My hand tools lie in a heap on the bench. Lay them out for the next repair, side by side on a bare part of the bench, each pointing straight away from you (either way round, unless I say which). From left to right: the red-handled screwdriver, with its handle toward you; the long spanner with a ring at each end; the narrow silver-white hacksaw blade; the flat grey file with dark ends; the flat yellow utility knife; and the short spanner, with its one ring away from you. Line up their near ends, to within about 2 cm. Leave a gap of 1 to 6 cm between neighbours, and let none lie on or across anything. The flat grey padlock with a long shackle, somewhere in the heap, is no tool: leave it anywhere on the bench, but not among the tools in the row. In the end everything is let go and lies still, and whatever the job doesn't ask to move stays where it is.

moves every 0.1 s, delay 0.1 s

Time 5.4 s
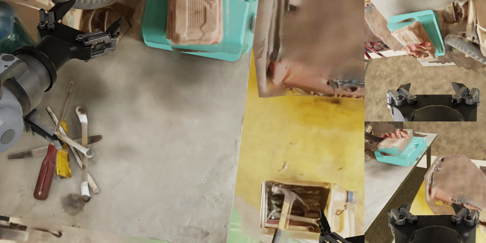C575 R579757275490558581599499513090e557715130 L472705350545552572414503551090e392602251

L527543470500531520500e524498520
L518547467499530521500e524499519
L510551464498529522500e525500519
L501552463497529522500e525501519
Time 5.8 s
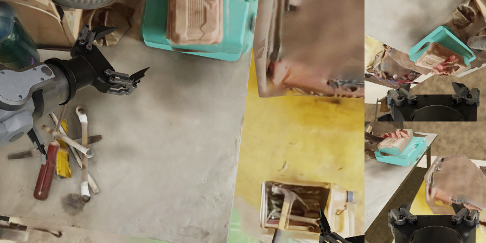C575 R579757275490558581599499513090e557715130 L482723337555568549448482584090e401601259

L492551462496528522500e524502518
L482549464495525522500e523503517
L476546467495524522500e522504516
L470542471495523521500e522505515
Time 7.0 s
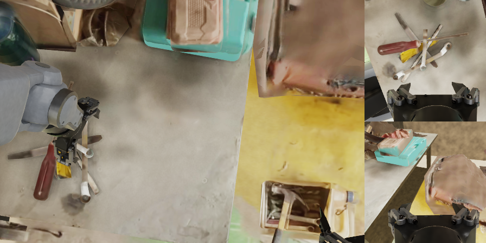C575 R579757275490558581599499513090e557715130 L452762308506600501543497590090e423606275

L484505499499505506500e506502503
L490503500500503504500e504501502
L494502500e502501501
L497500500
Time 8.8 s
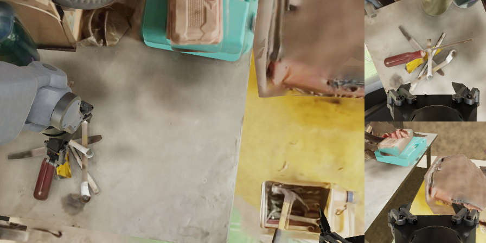C575 R579757275490558581599499513090e557715130 L448764307499600500547500588090e426608277

L488517507504500508460
L486526506506500511460e504522520
L487529507507500513470e502529524
L495532502504501508481
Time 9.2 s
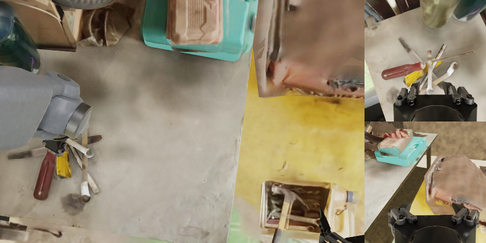C575 R579757275490558581599499513090e557715130 L441772311483598509547500588040e428613282

L498533502501501503491
L496526502e483528517
L496520503e476524512
L501514501
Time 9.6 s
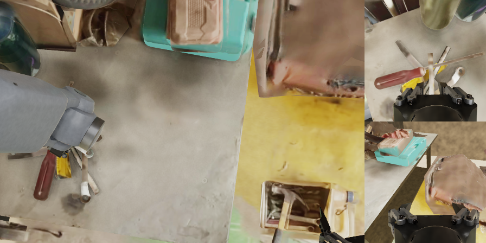C575 R579757275490558581599499513090e557715130 L439782312480598510548501588031e427623288

L502510501
L501505502
L501502501e491505501
L502500501e491504501
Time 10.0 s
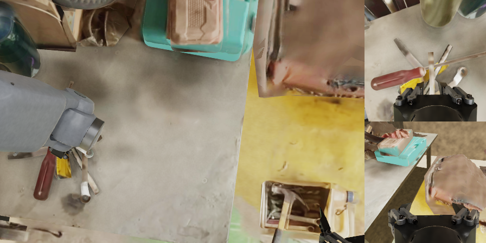C575 R579757275490558581599499513090e557715130 L438785312480598510548501588031e424627290

L503501500
L502501500
hold
hold
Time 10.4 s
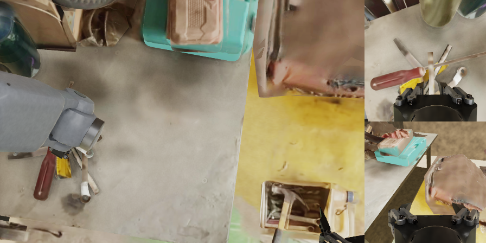C575 R579757275490558581599499513090e557715130 L439785312481598510548501588031e422627290

hold
L501500501500500500469
L501500501500500500469
L501500501500500500480
L501500500500500500489
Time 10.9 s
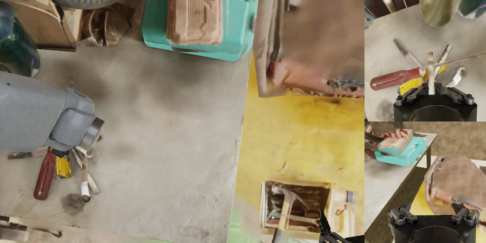C575 R579757275490558581599499513090e557715130 L439785312481598510547501588013e422627290

L501500500500500500489
L501500500500500500489
L502494499
L503487499
L505476498497500493490
L506470498494500487490e461478478
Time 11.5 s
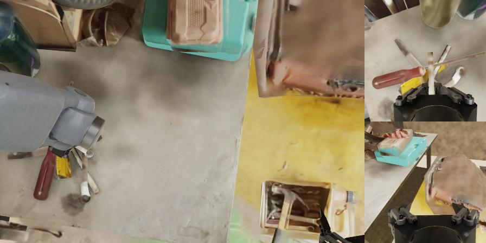C575 R579757275490558581599499513090e557715130 L441780311484598507548501588013e419624287

L500471501494499487490e458482477
L500476501494499489490
L499486502497500494490
L499495504
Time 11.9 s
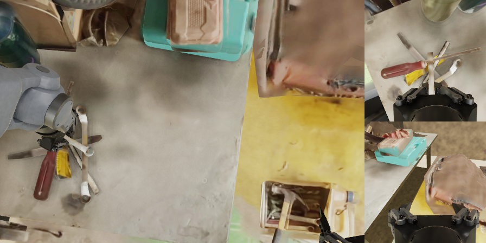C575 R579757275490558581599499513090e557715130 L441771311499600500548501588013e408619281

hold
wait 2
L512500498500495499490
L523500496500491499490
L541501491500483500490
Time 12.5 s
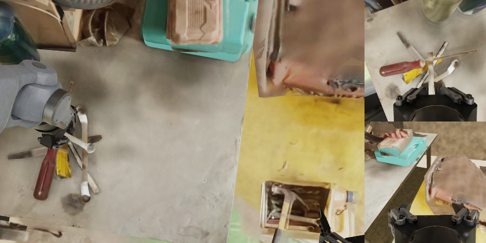C575 R579757275490558581599499513090e557715130 L445771311500600500541500591013e409620282

L552502488499475500490
L560502485499470499490
L559502487500466499490
L557502488500465500490e533511514
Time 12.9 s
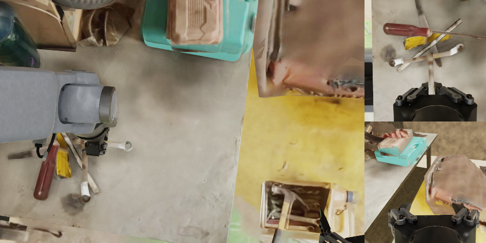C575 R579757275490558581599499513090e557715130 L466772307499600500497500600013e416624287

L555502488500465500490e544503511
L552501491501463501490
L551501490500462500490
L553501489500461500490e541508506
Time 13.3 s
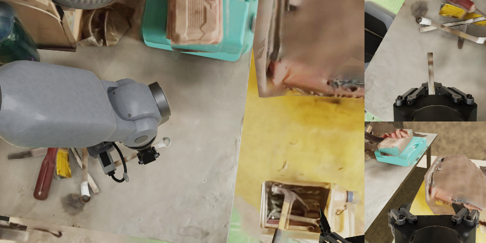C575 R579757275490558581599499513090e557715130 L487772302500600499447500585013e430628291

L554501490500462500490
L557502490500463499490
L558502491501464500490e532523507
L559505490501467500490e522541513
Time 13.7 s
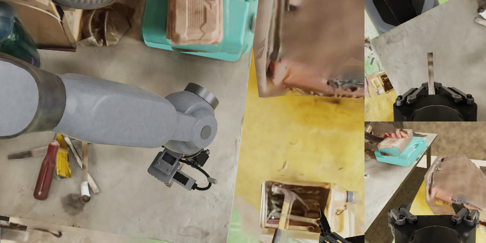C575 R579757275490558581599499513090e557715130 L508773299499600500410499543013e445635294

L563510486499468498490
L545527489499478498490
L525542492498487498490e501572513
L507540495498494500490e495557508
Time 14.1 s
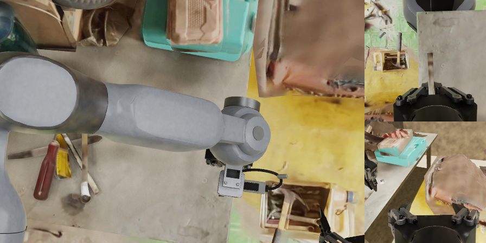C575 R579757275490558581599499513090e557715130 L525783297500600501401500512013e450653298

L503529496
L503516499
L501510500e493522501
L500505500e492518501
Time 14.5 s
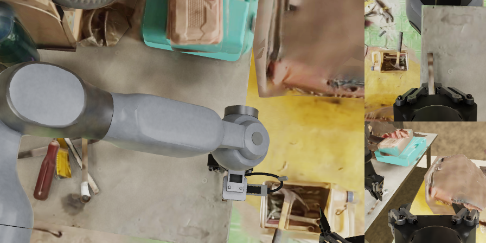C575 R579757275490558581599499513090e557715130 L525791296500600500401500511013e449667300

L502502498
L502499500
L501500500
hold
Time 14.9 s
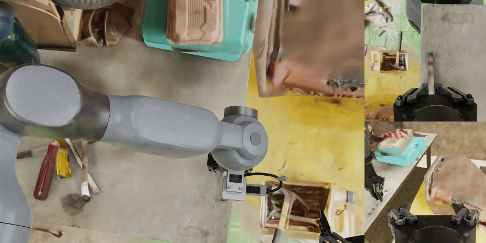C575 R579757275490558581599499513090e557715130 L526792296500600499401500510013e448670300

hold
L501500499500500500516
L501500500500500500516
L501500500500500500514
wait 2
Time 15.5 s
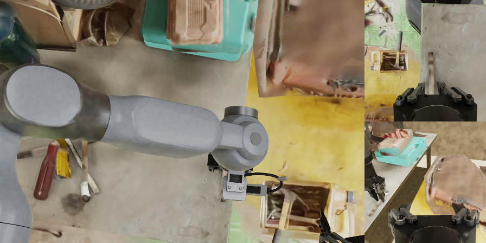C575 R579757275490558581599499513090e557715130 L526792296500600499401500510027e447669300

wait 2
L500488500
L500475500
L490462508
L479457514e462485503
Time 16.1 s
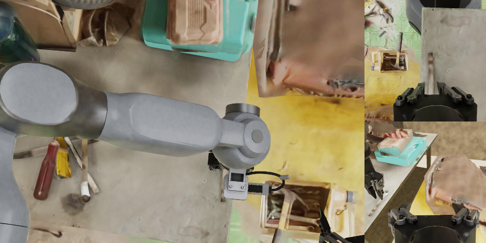C575 R579757275490558581599499513090e557715130 L524784296500600499401500510027e442666300

L462466525e447490502
L454477528
L445484532
L445484532
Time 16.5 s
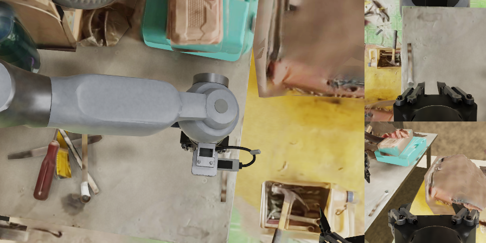C575 R579757275490558581599499513090e557715130 L507773307500600499401500510027e425661300

L449486530
L452486529
L464490521
L474492515
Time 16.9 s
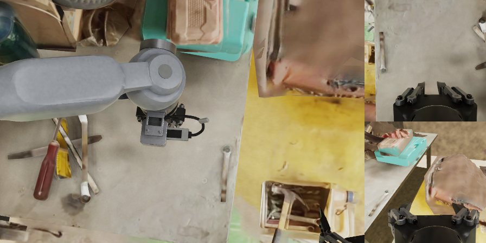C575 R579757275490558581599499513090e557715130 L488768318500600499400500510027e409656296

L488496506
L496498503
hold
hold
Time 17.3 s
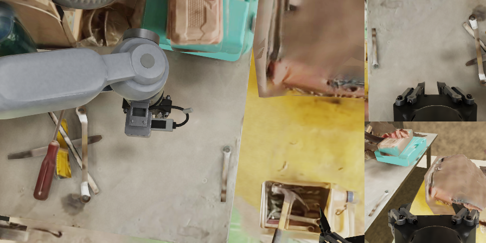C575 R579757275490558581599499513090e557715130 L485767320500600499401500510027e406655295

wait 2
L499501500e499498499
L499504499501502499500e501493499
L497507497502504500500e504486499
L493509495502506501500e508479499
L489512494502507501500e510473497
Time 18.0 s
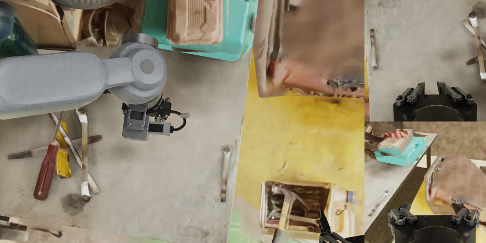C575 R579757275490558581599499513090e557715130 L485769319501600501401501515027e407650294

L481513495502507501500e511468495
L473513494502508501500e512464493
L464511494502507502500e513460490
L456508492501506503500e515459487
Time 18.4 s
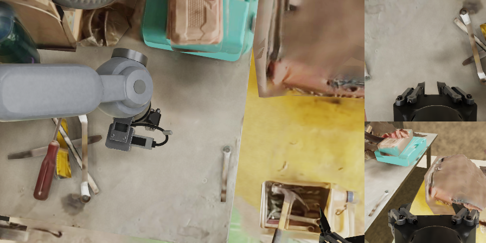C575 R579757275490558581599499513090e557715130 L477774316502600504403501525027e413637292

L449503493500505503500e515458485
L444498493499503503500e515458482
L440493493498501503500e514460479
L440488492e513462478
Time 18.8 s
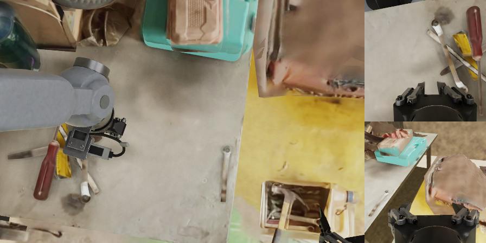C575 R579757275490558581599499513090e557715130 L457774313501600502405500531027e419621285

L442483491499498502500e512465477
L448481490499496501500e511469477
L455481491499496500500e510474479
L463482492499496500500e508480482
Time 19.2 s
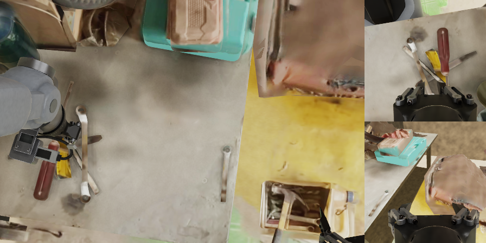C575 R579757275490558581599499513090e557715130 L438767309501600500404501527027e423609277

L473486494500496500500e505485486
L484491495e503491492
L493496497e501496496
L498499499
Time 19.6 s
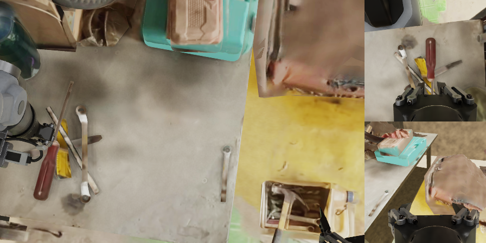C575 R579757275490558581599499513090e557715130 L430763307501600500403501524027e425604273

hold
hold
hold
L497507490501500500520
L494514480503500499520
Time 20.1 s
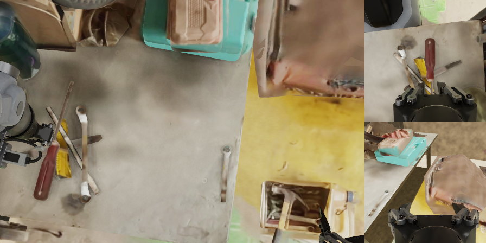C575 R579757275490558581599499513090e557715130 L430764307501600502403500524033e422605273

L489524461506500498515e466510502
L486531450509499497500e459518507
L493541455505499497500
L496548470502499499500
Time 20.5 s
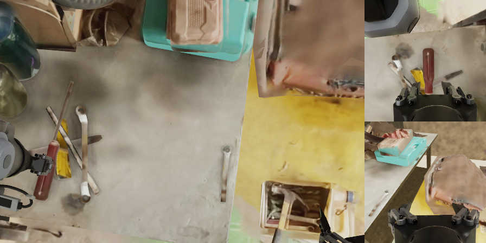C575 R579757275490558581599499513090e557715130 L426775294504599513403500524047e414611276

L499539489
L500527496
L501516504
L501512503
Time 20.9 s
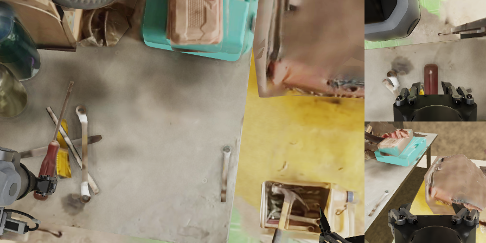C575 R579757275490558581599499513090e557715130 L426787291504599514403500524047e412622284

L501506502
L501502501
hold
hold
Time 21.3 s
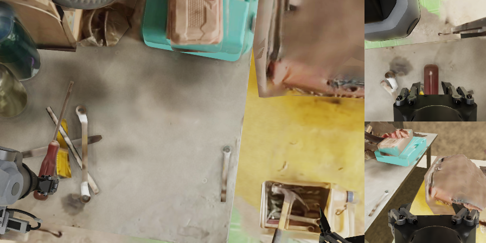C575 R579757275490558581599499513090e557715130 L426788291504599514403500524047e412624286

L500501501500500500460
L500501501500500500460
L500501500499500500464
L500500499499500500470
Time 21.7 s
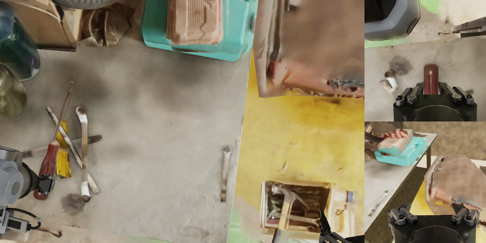C575 R579757275490558581599499513090e557715130 L426788292504599514403500524032e412624286

L500500499500500500470
L500500499500500500470
L500494498
L500487497
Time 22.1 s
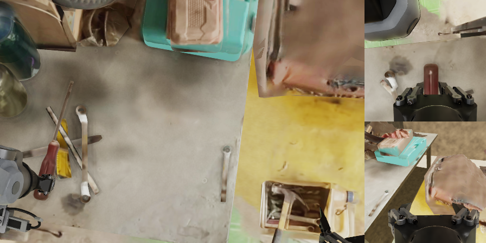C575 R579757275490558581599499513090e557715130 L426788291504599514403500524032e412622284

L499474496495500501490
L499466496490500502490
L499467503491500503490
L499473506493500503490
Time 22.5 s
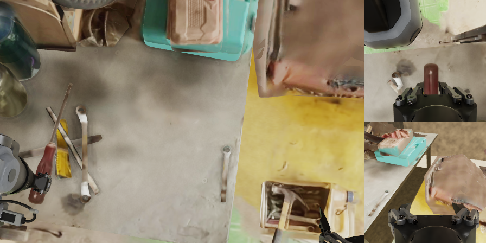C575 R579757275490558581599499513090e557715130 L426777289501600502403501524032e414613279

L500485505497500501490
L501495505e496496495
hold
hold
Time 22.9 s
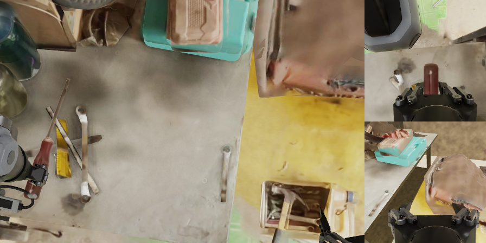C575 R579757275490558581599499513090e557715130 L425774290500600500403500523032e416609276

hold
hold
L513500502
L527501503500499500490
L547503505500497500490
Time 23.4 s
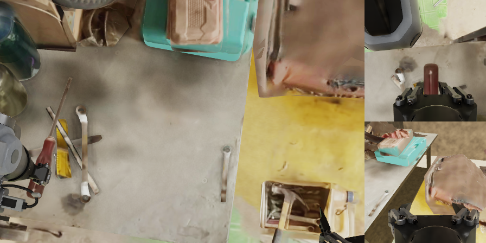C575 R579757275490558581599499513090e557715130 L430773291500600500403500522032e417610277

L559504507500495500490e514513514
L569505509500496499490e512517517
L572505508500495498490
L560518507500497499490
